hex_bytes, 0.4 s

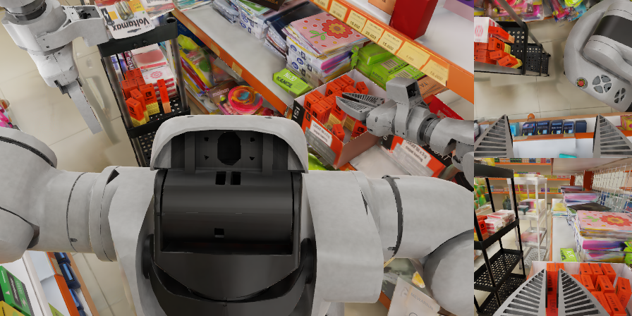R 260 670 726, -53 35 77, 82 -1 57, 15. L -317 533 569, 0 99 16, 47 14 -87, 119. Camera 840, -1 78 63, 100 2 0

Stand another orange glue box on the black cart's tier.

A028036997F69A880FE6180080080080080080002D
